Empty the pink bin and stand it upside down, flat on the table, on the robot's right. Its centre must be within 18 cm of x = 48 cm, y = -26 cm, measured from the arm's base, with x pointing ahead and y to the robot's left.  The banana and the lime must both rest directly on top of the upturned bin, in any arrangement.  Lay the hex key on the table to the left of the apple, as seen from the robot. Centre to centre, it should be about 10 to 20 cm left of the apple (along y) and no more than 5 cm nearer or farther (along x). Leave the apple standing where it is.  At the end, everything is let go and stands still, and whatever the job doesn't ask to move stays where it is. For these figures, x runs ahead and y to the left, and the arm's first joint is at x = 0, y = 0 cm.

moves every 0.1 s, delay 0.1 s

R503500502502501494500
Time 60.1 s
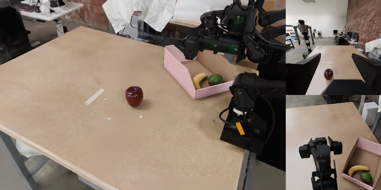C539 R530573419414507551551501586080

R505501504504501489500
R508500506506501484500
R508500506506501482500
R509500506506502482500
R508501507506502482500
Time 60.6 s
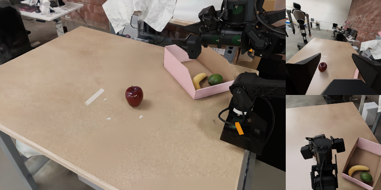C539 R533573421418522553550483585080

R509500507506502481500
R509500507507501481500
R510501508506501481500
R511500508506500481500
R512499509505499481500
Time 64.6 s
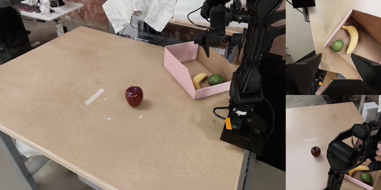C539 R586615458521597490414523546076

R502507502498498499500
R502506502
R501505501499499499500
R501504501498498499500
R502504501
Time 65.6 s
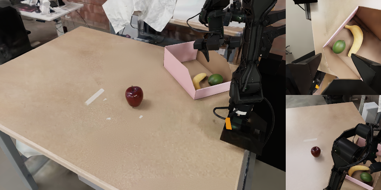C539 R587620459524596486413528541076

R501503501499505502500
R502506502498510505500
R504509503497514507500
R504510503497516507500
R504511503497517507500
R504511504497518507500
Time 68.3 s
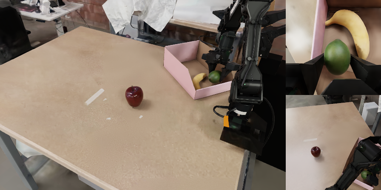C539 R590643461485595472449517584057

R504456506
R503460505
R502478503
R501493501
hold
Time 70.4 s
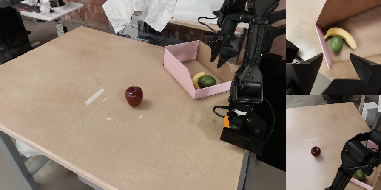C539 R585625460481597482493517598068

R497499499501506499506
R496499498501507499506
R495499498500508499500
R496499498500509499500
R497499499500506499500
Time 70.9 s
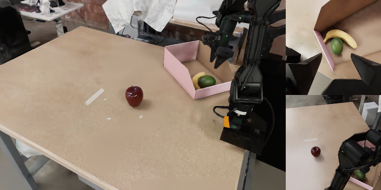C539 R583624459481597484506517598074

hold
hold
hold
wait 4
R499509499
R499518499
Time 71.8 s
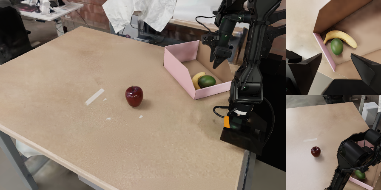C539 R582625459481597485510517598074

R497528498
R497533498
R497522498500499500500
R498518498
R498519498
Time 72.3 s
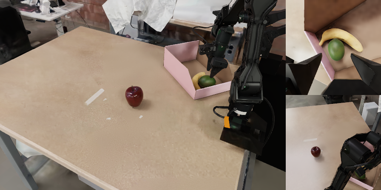C539 R581636458482597485509516598074

R498521498
R498515499
R499512499
R499511498
R499510498
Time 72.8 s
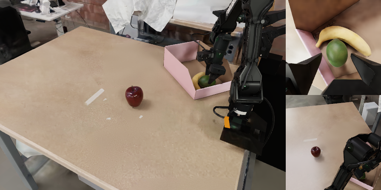C539 R580644457482597485509517598074

R499508499
R500506499
R499505499
R499505499
R499506499
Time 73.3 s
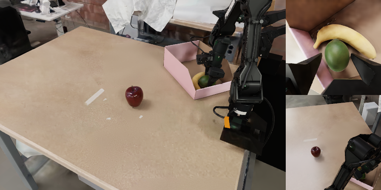C539 R580647457482597485509516598074

R500505499
R500503500
R500501499
hold
hold
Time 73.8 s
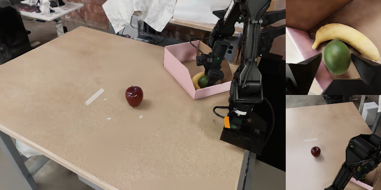C539 R580649456482597485509517598074

hold
R500500500500500500471
R500500500500500500471
R500500500500500500482
R500500500500500500488
R500500500500500500489
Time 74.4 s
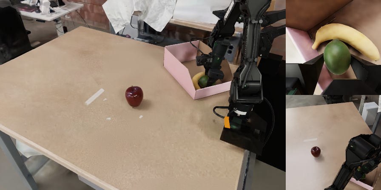C539 R580649456482597485509517598058

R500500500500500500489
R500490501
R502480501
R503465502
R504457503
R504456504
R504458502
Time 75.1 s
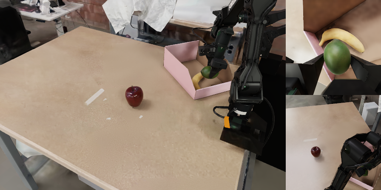C539 R581635458482597485509516598058

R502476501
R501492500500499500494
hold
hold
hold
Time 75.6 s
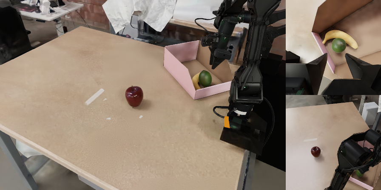C539 R582627459482597486509516598046

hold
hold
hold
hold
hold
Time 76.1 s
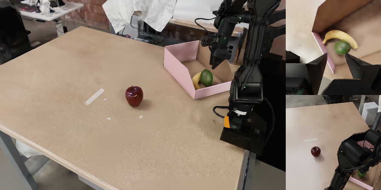C539 R582627459482597486508516598046

hold
hold
hold
hold
hold
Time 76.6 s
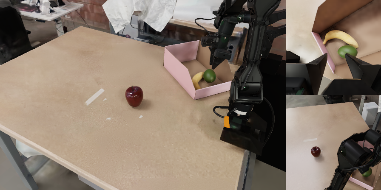C539 R582627459482597485508516598046

hold
hold
hold
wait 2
R498500502501494500500
R495499503502488501500
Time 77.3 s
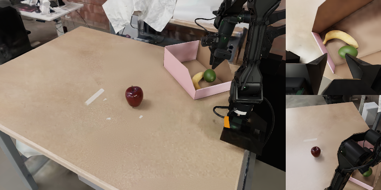C539 R582627459482597485508516598046

R492499504502482501500
R492499504502480501500
R492499504502480501500
R491499504502480502500
R491499505503480502500
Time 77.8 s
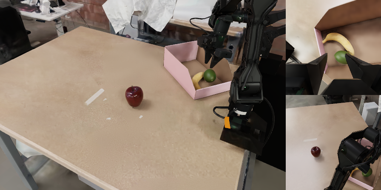C539 R578626460484597484477512596046

R491499505503480501500
R492498505503480501505
R492499504502480501505
R492499504502479501500
R491499504502480501500
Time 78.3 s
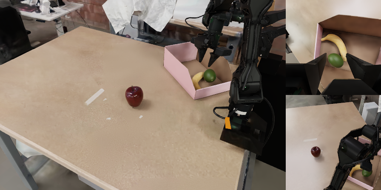C539 R574626462487598483445507583050

R495499504502488501500
R496499503501490501500
R496500503501489501500
R494500503502487501500
R496500502501492500500
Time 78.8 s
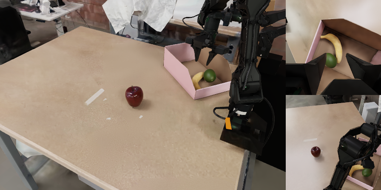C539 R571625464489598482426504568050

R497499502501493500500
R497499503501492500500
R496499502501489501500
R496500502501491501500
R498500501500496500500
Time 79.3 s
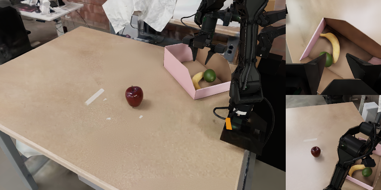C539 R569625465491598483417502555050

hold
hold
hold
hold
R500510503496500498500
R500519505492500496500
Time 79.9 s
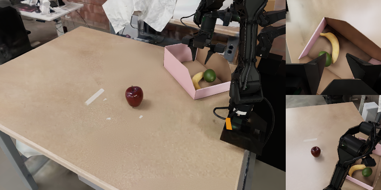C539 R569626465492598482416503553050

R499529505490500495500
R499534505490499496500
R500524503494499497500
R500520500
R500521497
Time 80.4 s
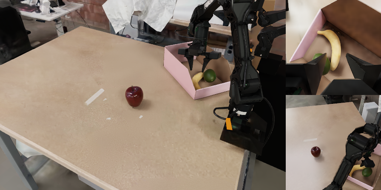C539 R569638467498595468416515552050

R500521497
R499517498
R500514497
R500512497
R499509499
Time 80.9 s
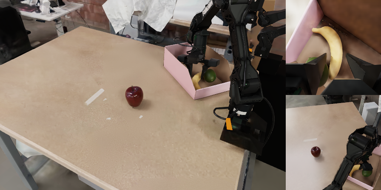C539 R569647465498595469416515551050

R500507499
R500507498
R500506498
R499505499
R499505499
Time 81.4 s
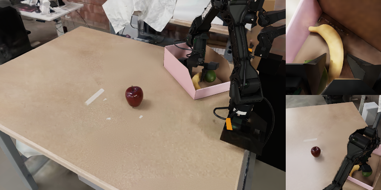C539 R569650465498595469416516551050

R500505499
R500504499
R500502499499501500494
R501502498499501500494
R500502498499500500488
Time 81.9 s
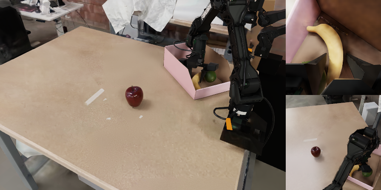C539 R568651465498595469416515552047

R500502498499500500488
R501501498499500499488
R501501498499500499488
R502501499500500500488
R501501499500500500488
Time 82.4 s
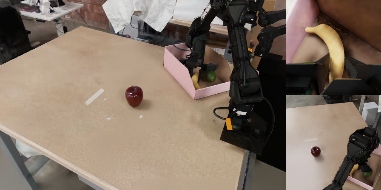C539 R568652465497595469416515552032

R501501499499500500488
R500501499499500500494
R500500499500500499494
R501501499500500499494
R500500500500500500504
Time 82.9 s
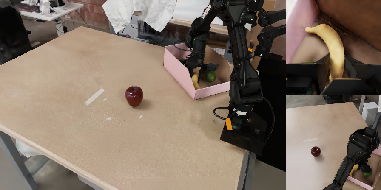C539 R568652465497595469416515552031

R500501499
hold
hold
hold
R500497501
R500493503
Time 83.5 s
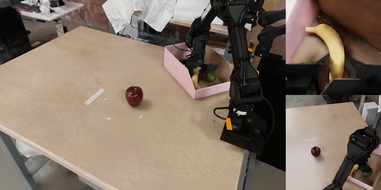C539 R568652465497595469416515552031

R499490504
R498489505
R498492504
R498496503
R498498502
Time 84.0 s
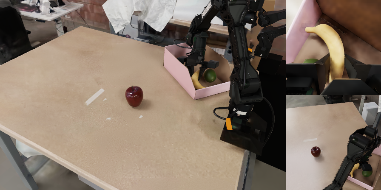C539 R569649466498595468416516552031

R498498502
R498498502
R499499501
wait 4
R500487503
R500475505
R499465507
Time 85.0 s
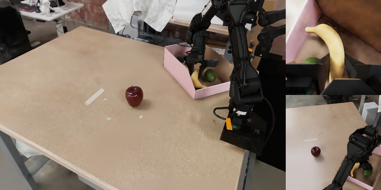C539 R568646467498595469416516552031

R500461506
R496457500500505500500
R492456493500510500500
R488459483499515500500
R485462477500518500500
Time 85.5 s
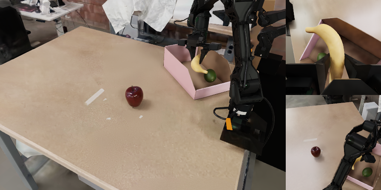C539 R566626467496595469421516559031

R483467472500520500500
R481471469500520500500
R480481469499518500500
R480489468499516500500
R483493473500513500500
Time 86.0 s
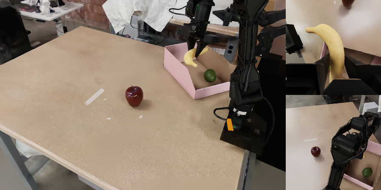C539 R557611453487595472444516581031

R483496473500512500500
R482500470499512500500
R480501467499512500500
R488501480500508500500
R488501481500508500500
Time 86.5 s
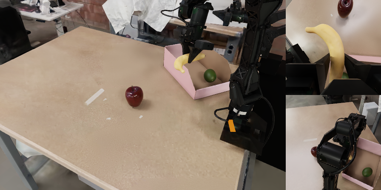C539 R548609439482595475462517591031

R484502475500511500500
R480503468500513499500
R488502480500508500500
R489507482500509500500
R486512477500511500500
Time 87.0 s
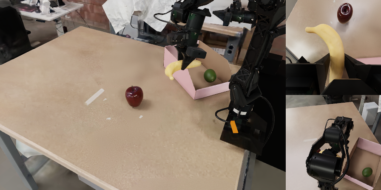C539 R541610428479596479477516596031

R482516471499513500500
R484521475500512500500
R487526478500512500500
R488529479500511500500
R493517487500507500500
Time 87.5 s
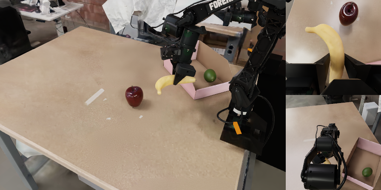C539 R534620416476596485497515599031

R494520490500506499500
R493527490500507500500
R492535486499509500500
R496522492500506500500
R496522492500505499500
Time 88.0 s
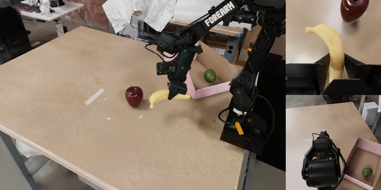C539 R530632410474596488510515598031

R494528491500507500500
R494532488500508500500
R496531492500506500500
R498532495500504499500
R499527497
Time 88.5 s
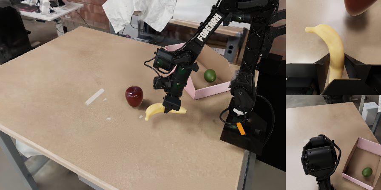C539 R528646406474596491519514597031

R501521499
R502511499499500500528
R501504499500500500528
R501501500500500499519
R500500500500500500500
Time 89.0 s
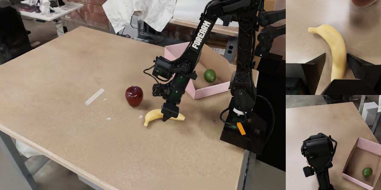C539 R527652405473596490519516597055

R500500500500500500500
R498500503
hold
hold
hold
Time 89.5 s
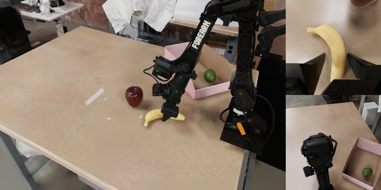C539 R527652405473596490520515597056

R502489500
R503477500
R505463503501503500500
R508456506502505499500
R512459512504511499500
R515466516505515499500
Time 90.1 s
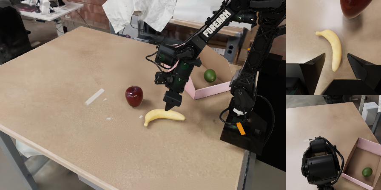C539 R530637407473596494524513596057

R517473519506518499500
R517475520507518499500
R520479521507518498500
R521481522506518498500
R523485525506517499500
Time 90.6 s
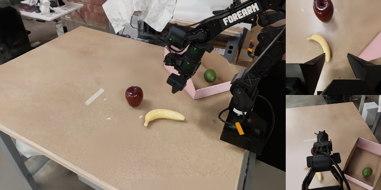C539 R538624417477596512552502585057

R525490526506517499500
R517494518504512499500
R517498518504510499508
R522499523504512499508
R522500522504512499505
